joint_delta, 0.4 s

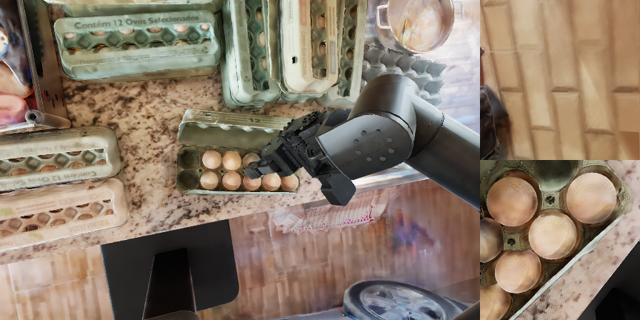R joints 86 -106 -71 -119 65 -69 19, 250 -267 50, -14 21 -97, -54 80 25, 39. L joints -3 11 29 -147 -4 70 -52, 488 322 287, 92 -30 -25, -31 -95 -1, 95. Camera 307 -89 694, -7 -22 -97, -14 -96 23

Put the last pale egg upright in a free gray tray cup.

R493502498498490493506493
